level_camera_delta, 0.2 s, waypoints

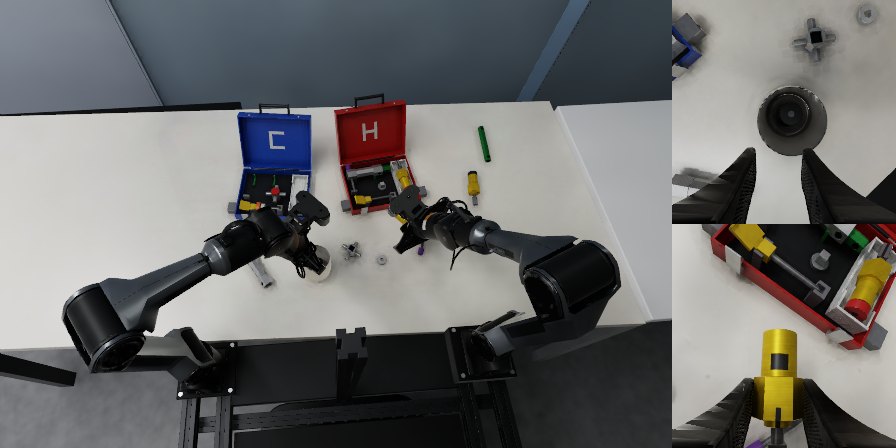R 181 849 450, -18 86 48, 72 -22 66, 33. L -68 788 353, 21 96 20, 72 -1 -70, 30. Camera 922, 0 88 47, 100 0 0

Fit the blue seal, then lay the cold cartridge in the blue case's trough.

R543474502504461448486 L500500500500500500499
